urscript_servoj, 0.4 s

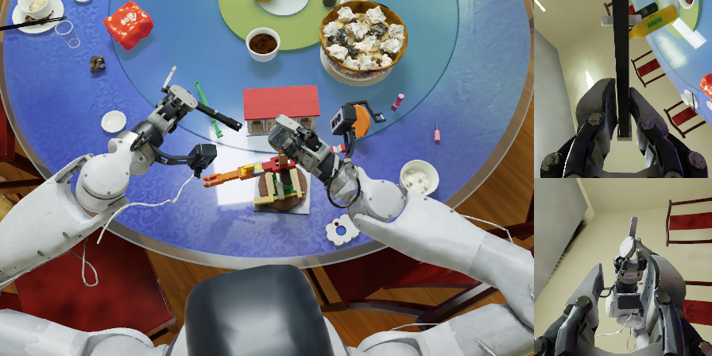R joints -125 40 128 -126 122 -30 -1, 453 -33 403, 63 76 19, 2 23 -97, 38. L joints -36 -22 14 -121 84 -30 -16, 504 148 420, 85 -47 -25, -3 44 -90, 11. Camera 58 -22 1139, 36 1 -93, 1 -100 -1
servoj([-2.1839, 0.7065, 2.2329, -2.1935, 2.1216, -0.5219, -0.0170]) # right
rq_move(177) # right
servoj([-0.6347, -0.3774, 0.2416, -2.1086, 1.4618, -0.5194, -0.2707]) # left
rq_move(233) # left

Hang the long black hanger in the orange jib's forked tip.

servoj([-2.2430, 0.7103, 2.2725, -2.2758, 2.1745, -0.6724, -0.1362]) # right
rq_move(175) # right
servoj([-0.5641, -0.4886, 0.1079, -2.1365, 1.3057, -0.4808, -0.5370]) # left
rq_move(255) # left
